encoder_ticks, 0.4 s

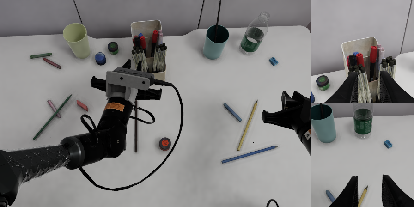R joints -4 48 -23 -6 10 1, 279 -321 230, 85 -4 -53, -3 -100 2, 20. L joints -51 100 -47 -52 -48 35, 381 36 217, 94 -24 -25, -25 -97 1, 21. Camera 18 0 838, 39 -2 -92, -4 -100 0
2008,2589,1781,1984,2166,2063,20,1463,3186,1512,1451,1503,2445,21

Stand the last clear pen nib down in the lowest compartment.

2008,2589,1781,1984,2166,2063,21,1461,3074,1633,1451,1503,2444,21
